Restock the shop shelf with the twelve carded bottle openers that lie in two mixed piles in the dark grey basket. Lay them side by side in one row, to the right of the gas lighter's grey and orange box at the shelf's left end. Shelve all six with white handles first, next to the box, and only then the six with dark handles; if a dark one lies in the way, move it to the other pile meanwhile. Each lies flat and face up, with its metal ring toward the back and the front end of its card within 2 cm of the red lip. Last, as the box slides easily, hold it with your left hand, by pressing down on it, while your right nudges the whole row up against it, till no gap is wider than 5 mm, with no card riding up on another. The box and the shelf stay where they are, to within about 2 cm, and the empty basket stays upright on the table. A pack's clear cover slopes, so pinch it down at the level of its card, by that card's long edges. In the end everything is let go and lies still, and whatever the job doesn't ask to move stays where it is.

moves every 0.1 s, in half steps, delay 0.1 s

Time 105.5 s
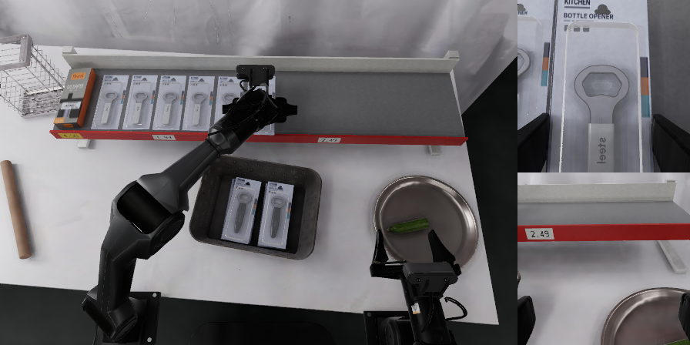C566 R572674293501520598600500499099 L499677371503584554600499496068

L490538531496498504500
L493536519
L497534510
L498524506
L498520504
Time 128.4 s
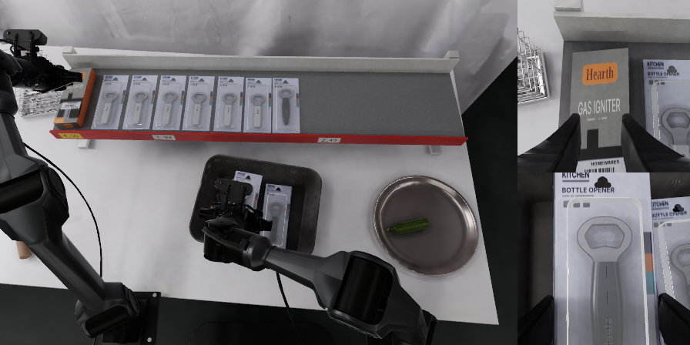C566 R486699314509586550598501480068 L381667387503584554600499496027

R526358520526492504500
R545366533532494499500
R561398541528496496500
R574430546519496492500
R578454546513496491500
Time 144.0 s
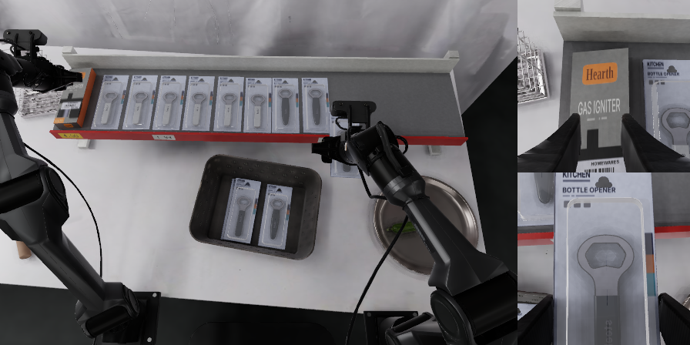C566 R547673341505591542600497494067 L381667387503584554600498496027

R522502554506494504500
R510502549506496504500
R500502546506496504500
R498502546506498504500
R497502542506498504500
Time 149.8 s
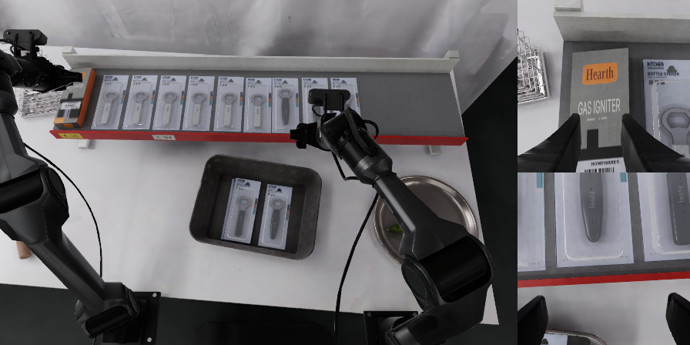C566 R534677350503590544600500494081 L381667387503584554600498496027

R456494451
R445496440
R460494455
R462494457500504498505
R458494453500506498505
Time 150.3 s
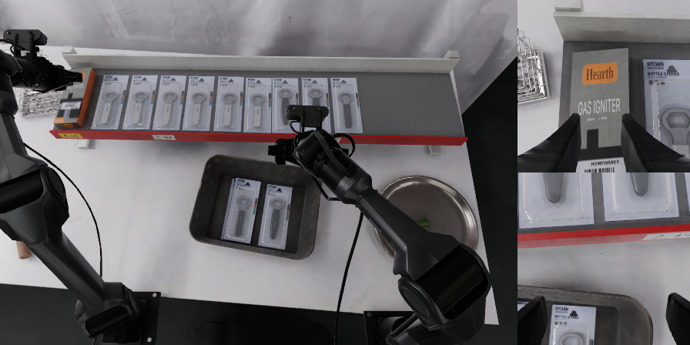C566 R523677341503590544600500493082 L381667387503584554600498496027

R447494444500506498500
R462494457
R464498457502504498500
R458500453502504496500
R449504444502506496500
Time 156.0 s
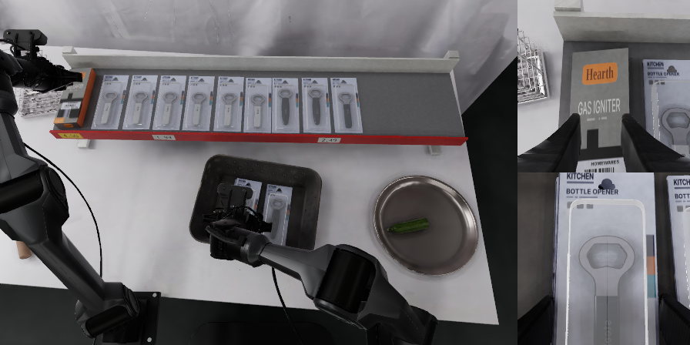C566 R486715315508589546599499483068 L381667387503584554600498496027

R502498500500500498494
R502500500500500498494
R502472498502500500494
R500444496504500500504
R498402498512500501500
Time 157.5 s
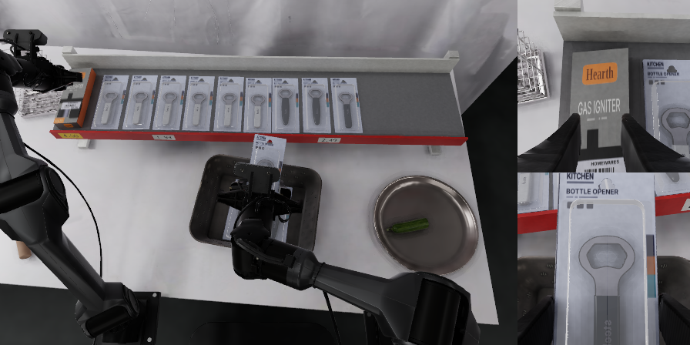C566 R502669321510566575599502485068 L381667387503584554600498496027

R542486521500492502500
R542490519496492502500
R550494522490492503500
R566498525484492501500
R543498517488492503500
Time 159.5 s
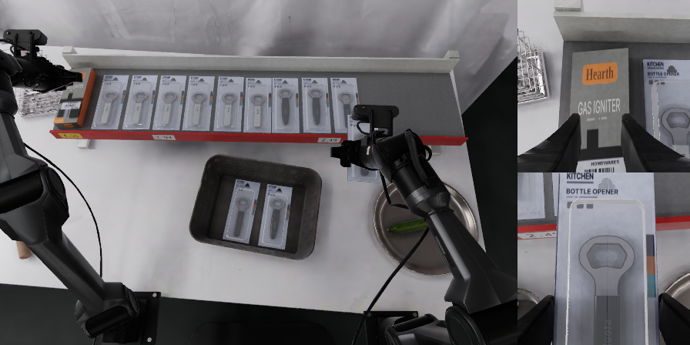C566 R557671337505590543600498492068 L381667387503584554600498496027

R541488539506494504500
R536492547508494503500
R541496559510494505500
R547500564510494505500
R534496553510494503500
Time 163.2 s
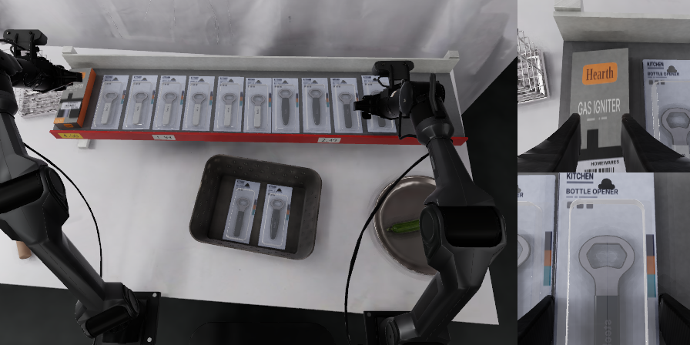C566 R572683373499588547600501500068 L381667387503584554600498496027

R500514504
R500508502
R500504500
R500504500
R502506498498500498514
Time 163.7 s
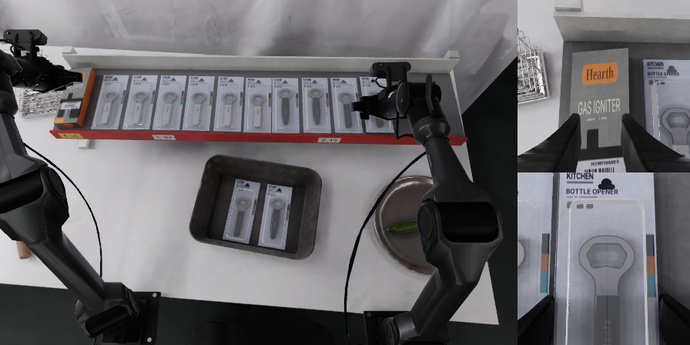C566 R572685374499588547600501500068 L381667387503584554600498496027

R502506498498500498508
R502504496
R500504496
R502504498
R502504498
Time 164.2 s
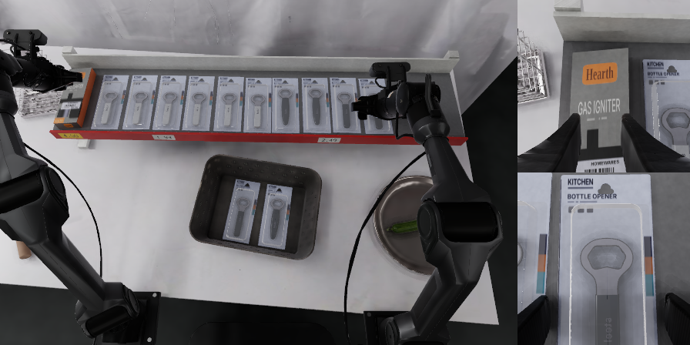C566 R572685374499588547600501500076 L381667387503584554600498496027

R502504498
R501482492
R501460486
R489456459
R477454438500502500500
R470464422
R480482445
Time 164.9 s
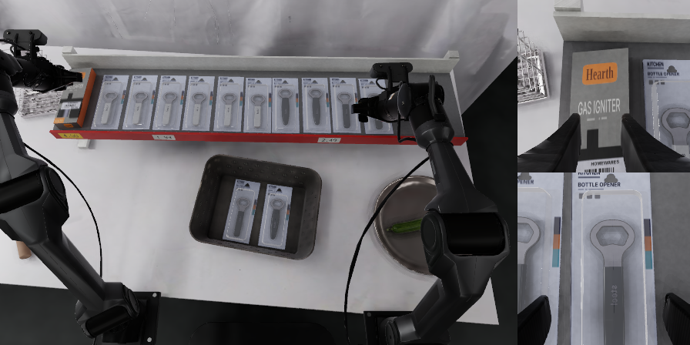C566 R570679368500589545600500500076 L381667387503584554600498496027

R472490450500502500500
R462492447502504500500
R451490436
R462490455
R460490457502504502506
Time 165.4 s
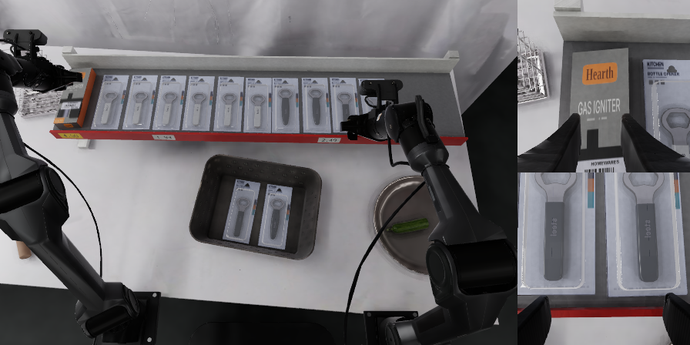C566 R562678355501590544600500499076 L381667387503584554600498496027

R456494451502506502506
R447496442502506502500
R458494457
R459494459502504500500
R454496453
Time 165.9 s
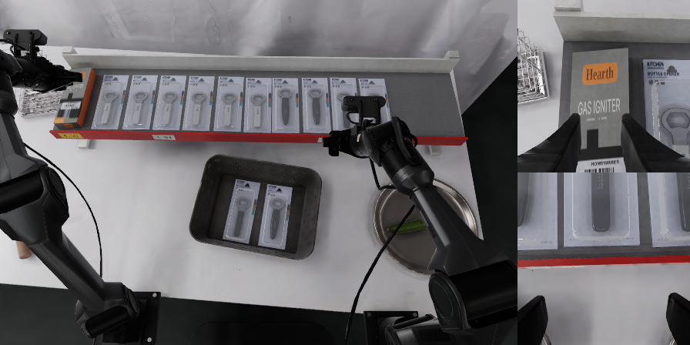C566 R552677346502590544600500497081 L381667387503584554600498496027

R445498442500506500500
R462500455
R464500453
R460500447500506500500
R449500436500506498500
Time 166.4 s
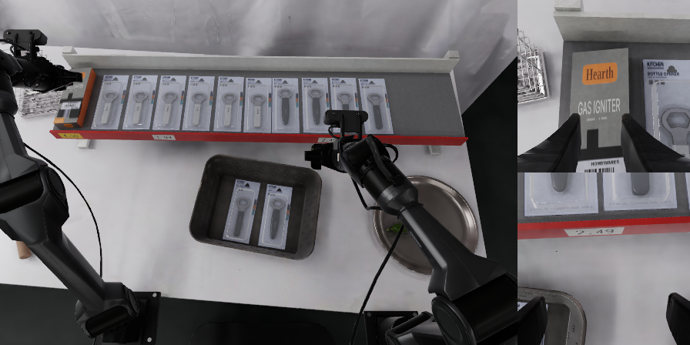C566 R541677337502589545600500495081 L381667387503584554600498496027

R464500453
R466506453
R462510449498506498500
R451514440498506498500
R468510454498506498500
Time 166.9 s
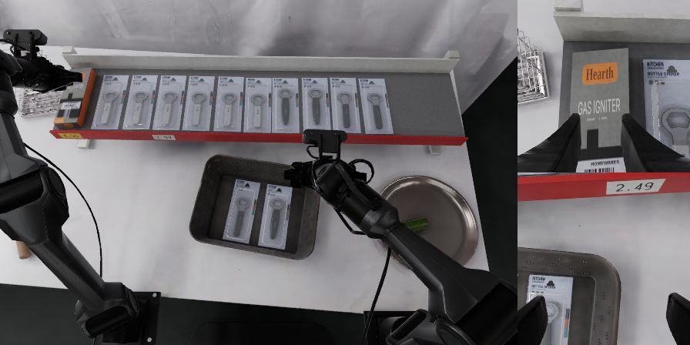C566 R530678327504589546600500493081 L381667387503584554600498496027

R470516456498506498500
R466524453498506498500
R457534443498506498500
R471528458498506498500
R475536462498506496500
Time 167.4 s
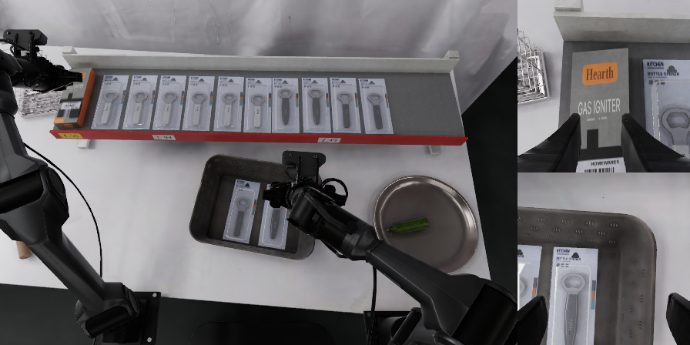C566 R520681317503589546600501491081 L381667387503584554600498496027

R473546460498506494500
R468552454500506494500
R477542464500506496500
R484538473
R486536479
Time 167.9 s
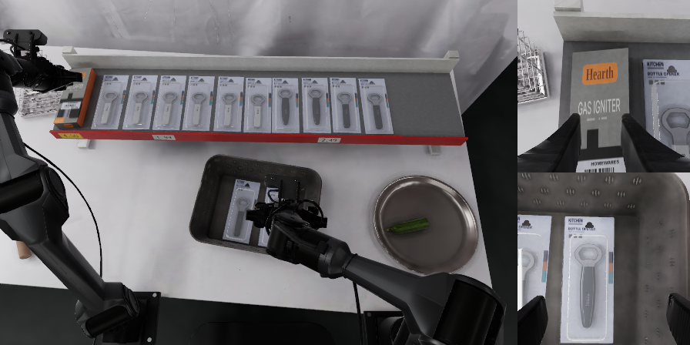C566 R512689309506589545599500488081 L381667387503584554600498496027

R486536481
R489532483
R491526487
R495522488498502498500
R497520490
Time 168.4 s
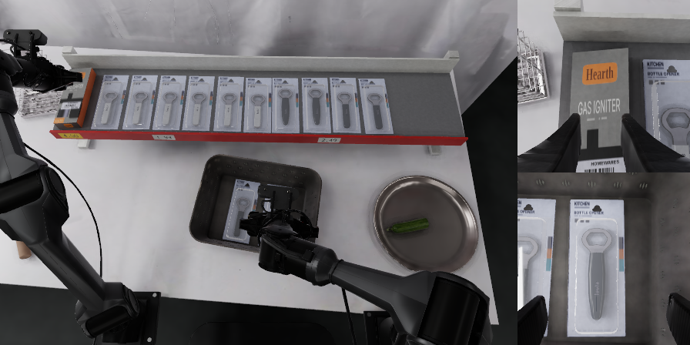C566 R509694306506589546599500487081 L381667387503584554600498496027

R499520490
R499520490
R497520490
R502516494
R506510496
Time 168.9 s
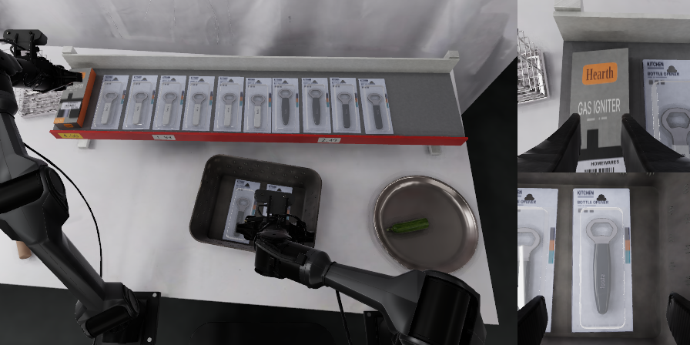C566 R507697304506589545599500486081 L381667387503584554600498496027

R508508497
R508506499
R508506499
R508506497
R506506500
R504504500
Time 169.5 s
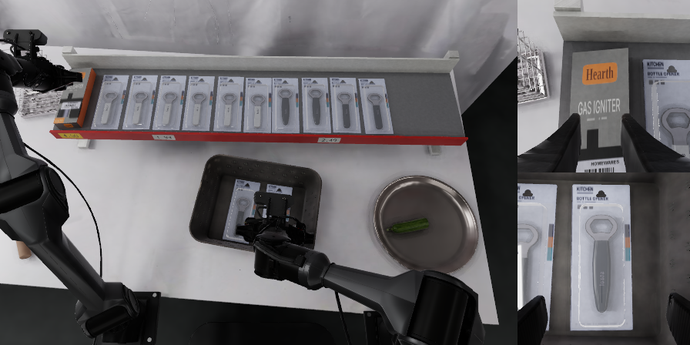C566 R507698303507589545599499486081 L381667387503584554600498496027

hold
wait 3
R501522518500502500500
R503546536502504500500
R504562548
R502566550
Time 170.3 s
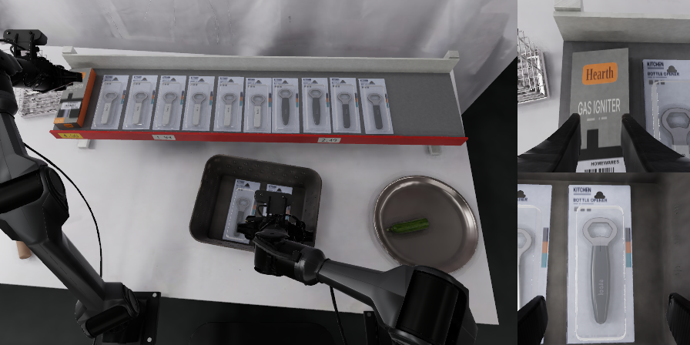C566 R508703306508589545599498485081 L381667387503584554600498496027

R501570540
R500574530
R501558516
R501540508
R500516504
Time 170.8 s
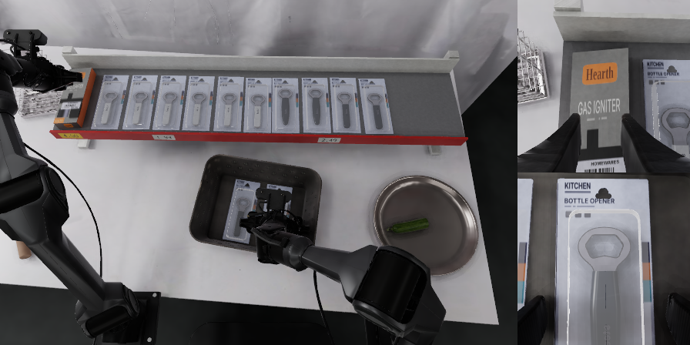C566 R508716313507589546599499485081 L381667387503584554600498496027

R504514502
R506514498
R508514497
R508514497
R508514497
R508514497496502496494
R508512497496502496494
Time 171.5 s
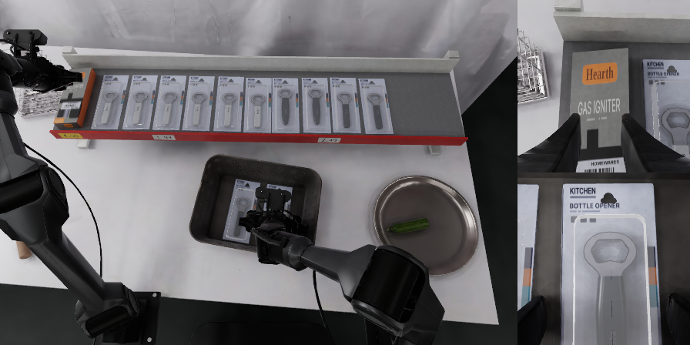C566 R507716314507588547599501485080 L381667387503584554600498496027

R508512497496502496488
R506512496496502498488
R506512496498502498488
R506512494498502498488
R506512494496502498494
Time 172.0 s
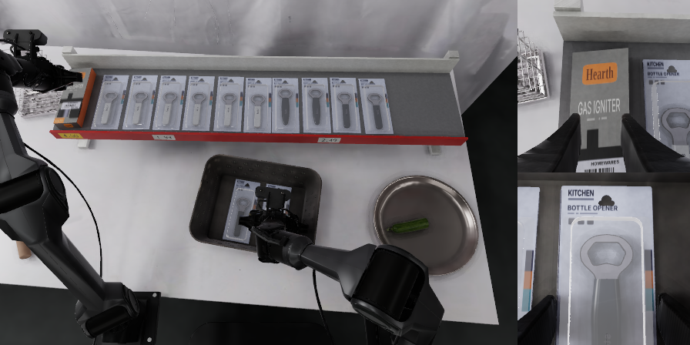C566 R507716314506588547599501486067 L381667387503584554600498496027

R506512494496502496494
R506484494498502496494
R503454492498502498504
R503410492502500498500
R500366496508500497500
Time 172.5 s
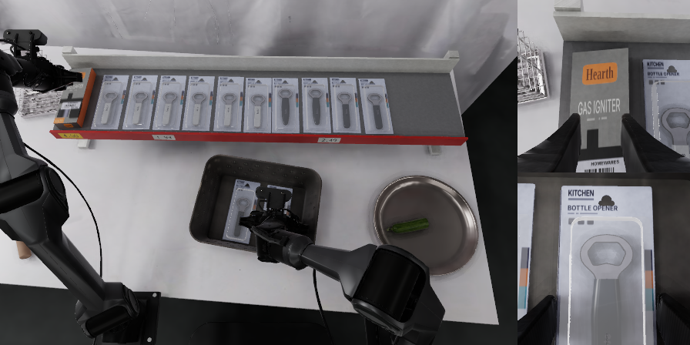C566 R508716313509589545599498485067 L381667387503584554600498496027

R488334505514498503500
R486324505516496505500
R498326506514494505500
R511328507514496503500
R537342515510496503500
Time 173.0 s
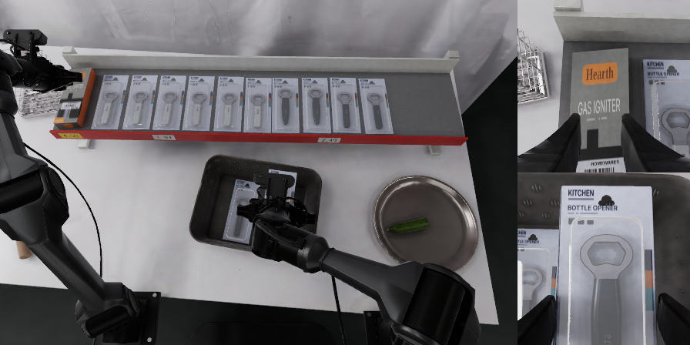C566 R509689314510586550599497486067 L381667387503584554600498496027

R562352521508496503500
R578388526504496504500
R582418526504496506500
R580438526504496506500
R555454514504496506500
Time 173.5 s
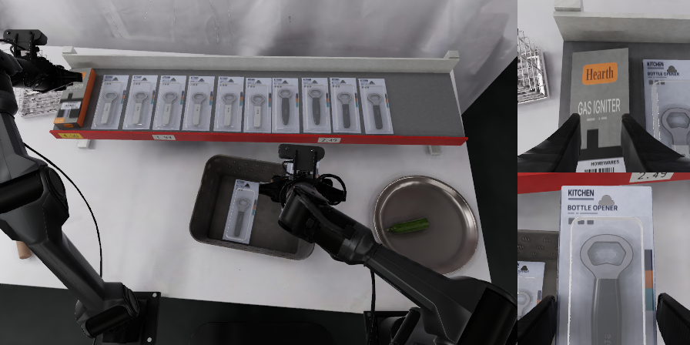C566 R522670319510585552599496487067 L381667387503584554600498496027

R553466516502494506500
R560472519503494508500
R572472524503494508500
R552470518505494508500
R552470518504494506500
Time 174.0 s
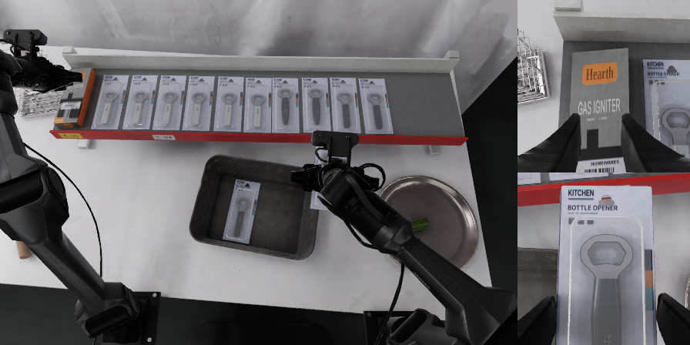C566 R537669324509587548599496488067 L381667387503584554600498496027

R558472521502494506500
R570474527502494506500
R550472520504494506500
R550470520504492506500
R558470523504492506500
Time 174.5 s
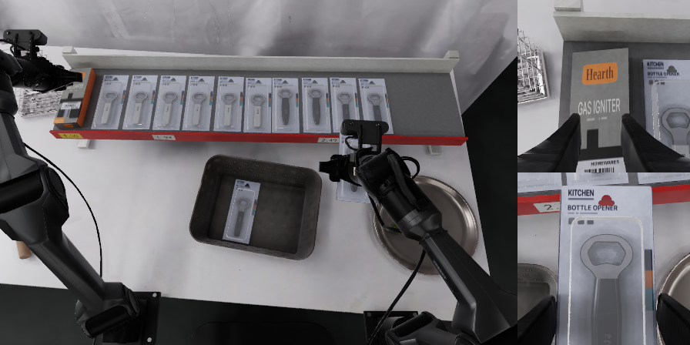C566 R550670328508589544599496490067 L381667387503584554600498496027

R570470529504492506500
R548466524506494506500
R548466528508494505500
R555464534510494503500
R569466539510494503500
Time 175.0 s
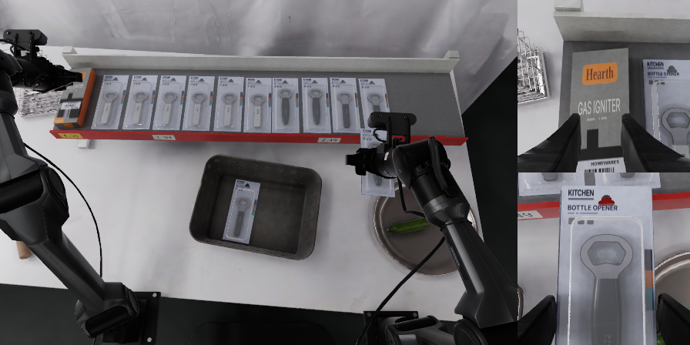C566 R564671332505591540600498491067 L381667387503584554600498496027

R549464532512494501500
R549466534512494501500
R555466540512494501500
R568468545512492503500
R549466536514494501500
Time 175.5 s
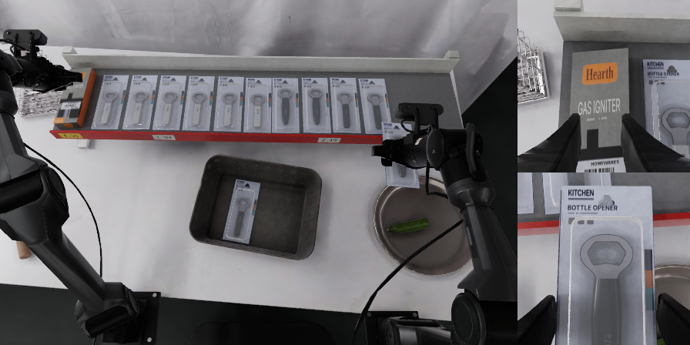C566 R578672337503592539600499493067 L381667387503584554600498496027

R544472543514494501500
R546476554514494499500
R551480562514494499500
R540474551514496499500
R524476548514496499500
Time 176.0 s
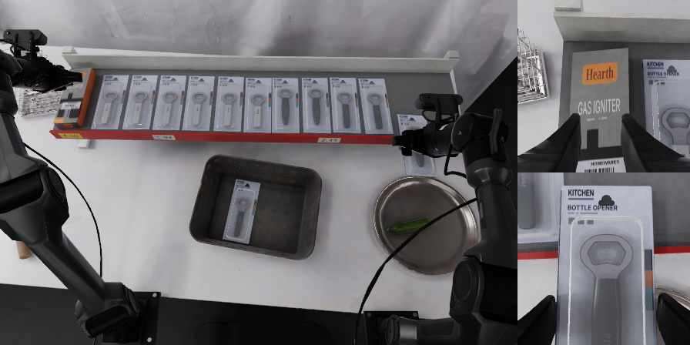C566 R589676344501592538600501495067 L381667387503584554600498496027

R512476547514496499500
R506478548516496499500
R503476544516498497500
R503472540514498497500
R503466536514498497500
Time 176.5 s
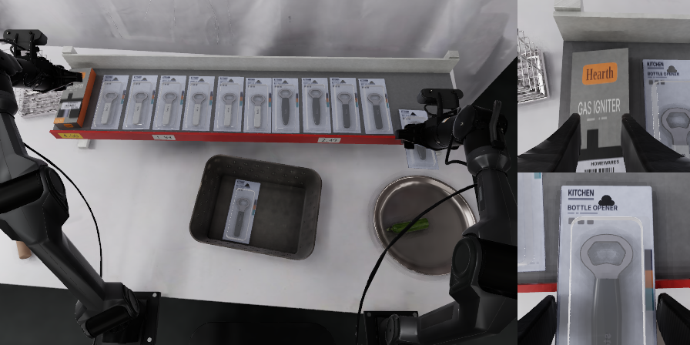C566 R592681351500592539600502496067 L381667387503584554600498496027

R503464532514498497500
R500464530514498497500
R500466530514498497500
R500466530514498497500
R500462526514498497500
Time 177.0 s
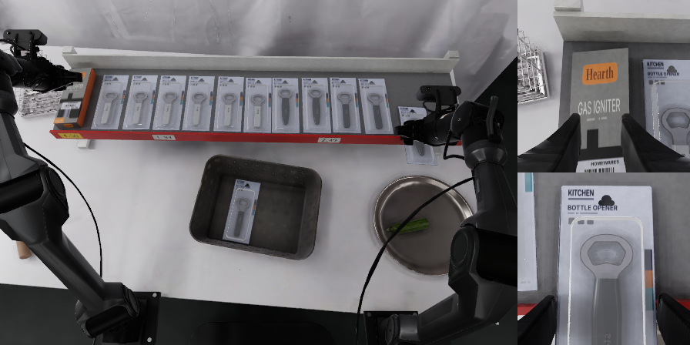C566 R593682354500592539600501496067 L381667387503584554600498496027

R498462520514498499500
R497462516512498499500
R497460514512498499500
R497460514512498499500
R497460514512498497500
